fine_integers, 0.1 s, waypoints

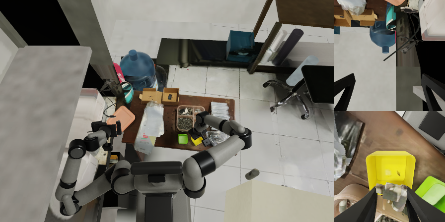R 320 -232 58, -3 -5 -100, -50 86 -3, 36. L 277 252 379, 79 1 -62, -1 100 0, 89. Camera -145 -37 1281, 47 0 -88, -1 -100 0
32015,-23220,5819,8040,-29959,599,3641,27692,25211,37852,-125,22345,25,8940

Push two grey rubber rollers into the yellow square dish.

31972,-23091,4781,7896,-30129,677,0,27692,25212,37852,-126,22345,25,8940
